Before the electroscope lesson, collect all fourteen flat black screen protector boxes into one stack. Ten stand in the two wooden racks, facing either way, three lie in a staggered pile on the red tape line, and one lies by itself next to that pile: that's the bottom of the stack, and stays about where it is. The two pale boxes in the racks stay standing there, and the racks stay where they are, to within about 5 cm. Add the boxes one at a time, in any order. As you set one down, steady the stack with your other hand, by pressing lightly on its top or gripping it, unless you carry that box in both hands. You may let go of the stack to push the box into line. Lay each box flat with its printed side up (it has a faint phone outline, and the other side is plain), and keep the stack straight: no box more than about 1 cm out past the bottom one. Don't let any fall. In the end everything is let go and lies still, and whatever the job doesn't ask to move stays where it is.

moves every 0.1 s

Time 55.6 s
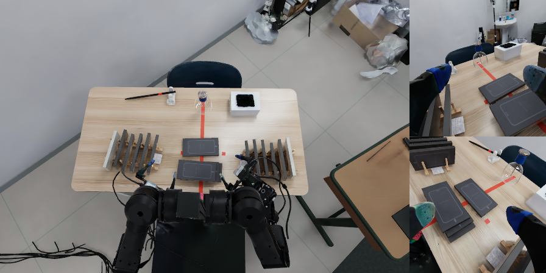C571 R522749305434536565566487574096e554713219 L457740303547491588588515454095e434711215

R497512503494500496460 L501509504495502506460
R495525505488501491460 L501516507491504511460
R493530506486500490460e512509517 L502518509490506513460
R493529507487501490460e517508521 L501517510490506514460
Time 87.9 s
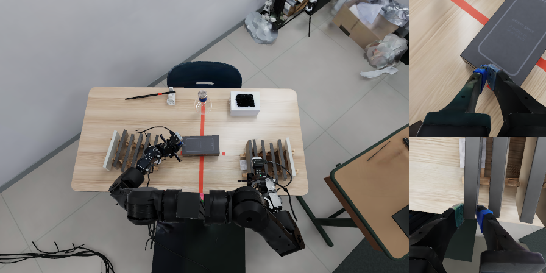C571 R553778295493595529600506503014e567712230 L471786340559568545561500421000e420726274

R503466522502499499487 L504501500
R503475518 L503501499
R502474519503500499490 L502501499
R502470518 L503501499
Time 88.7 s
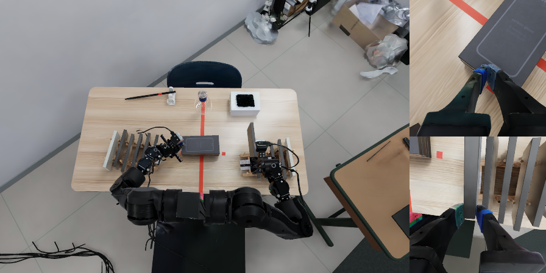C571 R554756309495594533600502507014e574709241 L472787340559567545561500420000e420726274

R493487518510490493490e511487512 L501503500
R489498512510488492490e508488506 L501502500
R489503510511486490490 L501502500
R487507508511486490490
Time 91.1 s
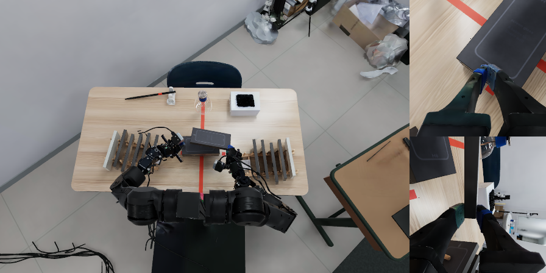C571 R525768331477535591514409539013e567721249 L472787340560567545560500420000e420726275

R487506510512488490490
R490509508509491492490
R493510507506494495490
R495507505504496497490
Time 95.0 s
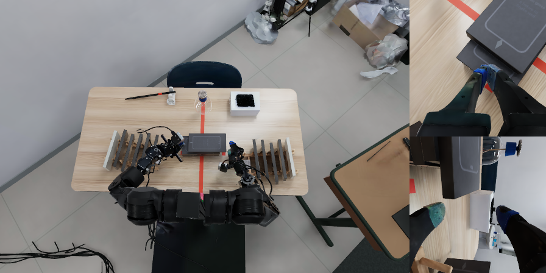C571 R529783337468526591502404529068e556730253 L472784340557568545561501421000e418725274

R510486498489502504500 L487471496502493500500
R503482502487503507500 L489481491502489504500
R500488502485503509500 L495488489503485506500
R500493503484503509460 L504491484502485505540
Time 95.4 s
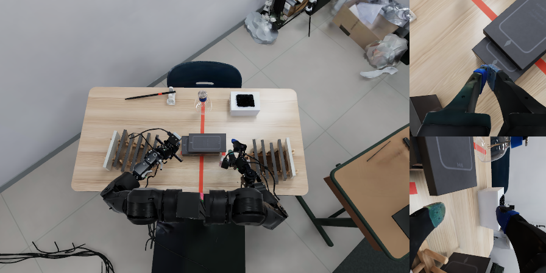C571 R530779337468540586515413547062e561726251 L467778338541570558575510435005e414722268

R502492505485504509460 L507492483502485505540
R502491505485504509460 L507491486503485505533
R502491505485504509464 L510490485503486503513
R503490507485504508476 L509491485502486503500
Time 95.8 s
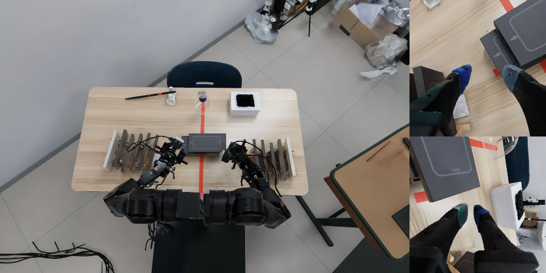C571 R529777338466555576530430564004e563725252 L465775334517571569587522456043e416725264

R502490506485504509493 L507491486501485503500
R502490507485504509500 L501491486500485502500
R502491507485504509500 L496490487499486502500e515511483
R503493508485505509500 L484491487496486502500e511508479
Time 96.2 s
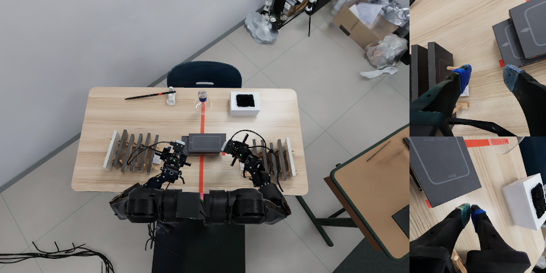C571 R529775339462567564543451576000e563726256 L461772328496572569592529475043e420728261

R502495507485506510500 L478491485495484500500
R499497508487506510500 L472493485493486499500
R499499507488506509500 L469493488493488498500
R499499506491505507500e504495514 L470493492494490499500e499497482
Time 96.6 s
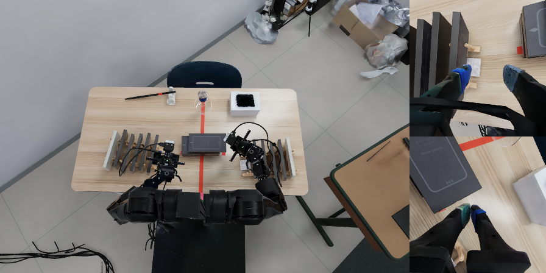C571 R528774342458572555555472579000e561727261 L449770324483578560596528491043e419727256

R499500506492506507500e507493515 L471493491494491500500e503500480
R502503504491505505500 L472495488493489498500
R505502506491505504500 L475495489494491498500
R503500504495503503500 L484494495497496499500e504501489
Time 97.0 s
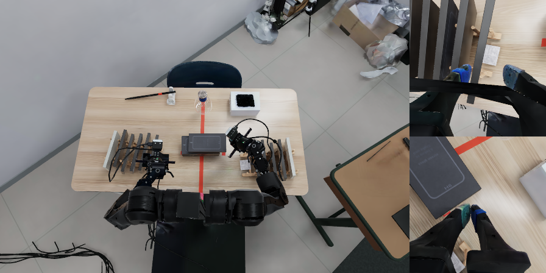C571 R528775343456575549562486577000e562725266 L438768320476583550596528501043e418726251

R499500504496502504500e506494509 L487495497498497500500e509504489
R498501503496503504500e507492510 L489497495498494498500
R504501503496502502500 L489497496498495498500
R506500503497502501500 L491496498498497498500
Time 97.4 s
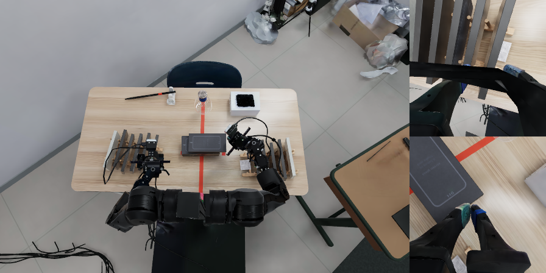C571 R526775344453575546565494575000e563724269 L433768318473586544596527507043e420727249

R505500502497502501500 L492495499499498499500e507503495
R502500502 L493495500500499500500e509505494
R502499502498501502500e506493506 L497497498500497498500
R501499502498501502500e507491507 L498498498
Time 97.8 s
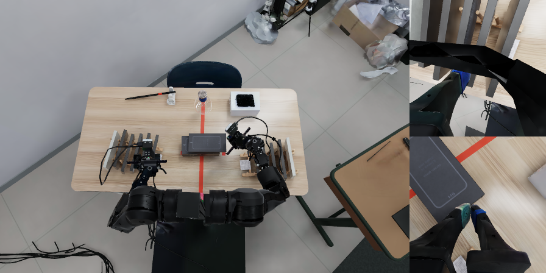C571 R526776344452576544566499575000e563723270 L429767317471587541596528509043e421728247

R505500503499502500500 L496496500500499499500
R506499503 L497497500500499499500
R504499502 L499497502
R503499502 L501497503
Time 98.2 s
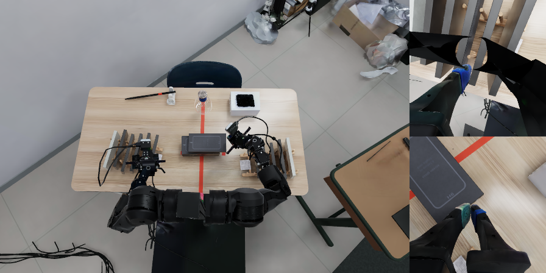C571 R526776345452576544568500574000e564722271 L428767316470587539595528511043e421728247

R503499501 L502497502
R503499501 L502497502
R503499500 L502497502
L501497502
L501498502
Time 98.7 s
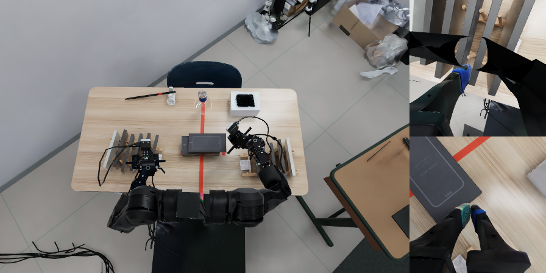C571 R527776345453576544568500574000e565722271 L428766317471587540596527511043e421727247

hold
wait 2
R507512502499499500500 L494505493496507497495
R515524504 L488510485493513494495
R511530503 L480513478491514494500
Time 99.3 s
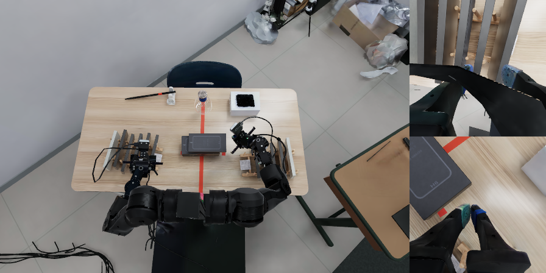C571 R533781346454577545568498573000e564722273 L427768315483590540598520497039e418724244

R494527499 L480515475489514494500
R479516497e493503507 L483518480491510496500
R473507497e496501505 L485521485494506497500
R472500498 L490525492497503499500
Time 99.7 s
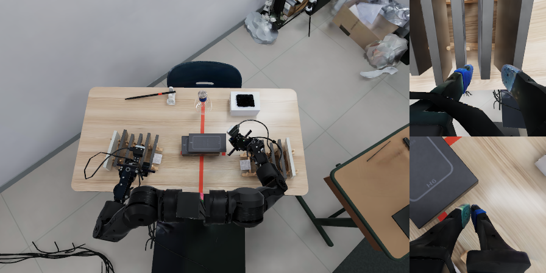C571 R529787345454577544568499573000e562723275 L421774309493594534597514482039e414718240

R472498499 L491526498
R474499498 L496517499499500500461
R476500496 L497511496498498499462
R482501496 L498505497498499500476
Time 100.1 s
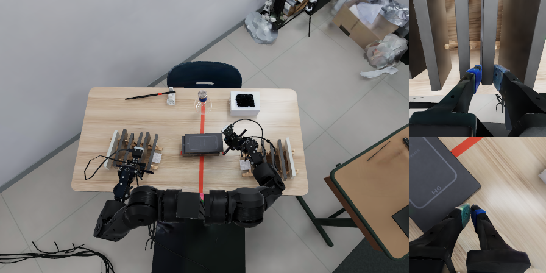C571 R522786346454577545568498573000e560724275 L419779310493594533597514481013e414719240

R485502496 L498503499499500500487
R490496496500499502500 L501488502499500499488
R493489496500499503500 L504475505499499500488
R496484497500500503500 L507465510
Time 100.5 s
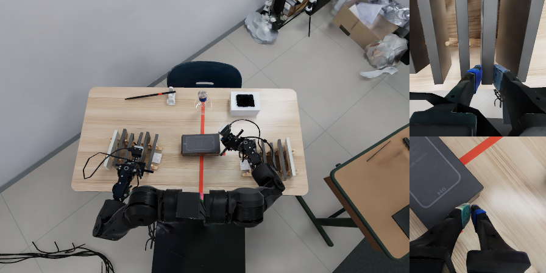C571 R519783345451575544567500574000e560724274 L420774309493595530597513482013e413718241

R502489499 L504475511
R497495496503500504500e507496496 L504474511
R492498493506500507500e507498492 L505469509e486488513
R492501489506500507500 L506461515e481483518
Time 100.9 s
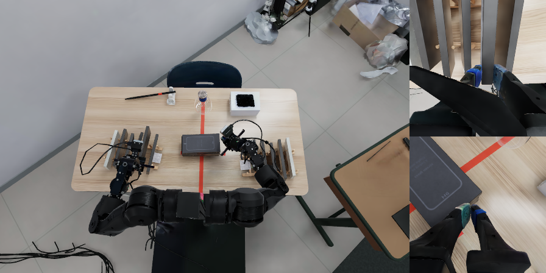C571 R518780345447569550568500573000e563723272 L423763313494595530598512483013e410716245

R488502488507500508500 L505461515503503502490
R488502488508500509500 L505461515504504503490
R491503490505500507500 L504471513504503502490e485479517
R494507493502500504500 L505479514505506504490e484475515
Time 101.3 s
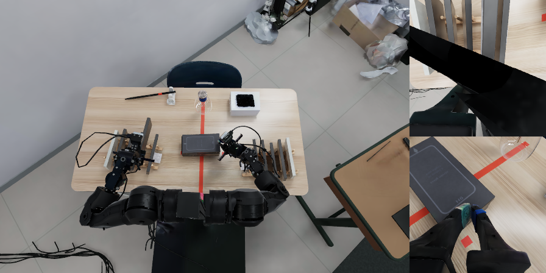C571 R514780342440558556568499574000e563724268 L425751317494594535597514479013e405710252

R495509496502500503500 L505484513506510508490
R496510495 L510492512508513509490
R493507496 L511499512510514509490e495489506
R494504498 L513505510510516509490e496491504
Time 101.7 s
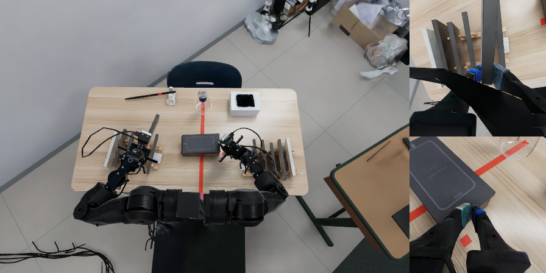C571 R515782341440556557568499573000e563725268 L430749322492588546589527464013e402705255

R494503499 L511505511510516510490
R493503499 L512505512510515509490
R493502499 L513505513511515508490
R493503498 L514505512511515507490
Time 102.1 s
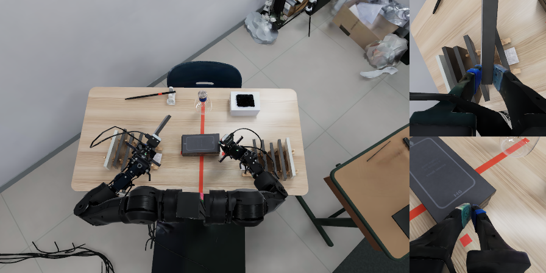C571 R515783341440557557568499573000e562725268 L434751326492580560575544451013e402705256

R493503499 L514507511510515507490
R493503499 L513506512510515508490
R493503499 L513506512510515508490
R494502499 L514504513511515507490
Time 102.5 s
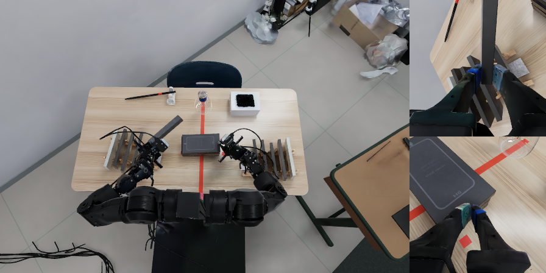C571 R515783341440556557568499573000e562725268 L440754330499570572556560443013e403708256

R494502498 L514505513511515507490
R494502498 L516506511511514508490
R494502498 L517507509511513508490
R494502498 L522509506511514507490
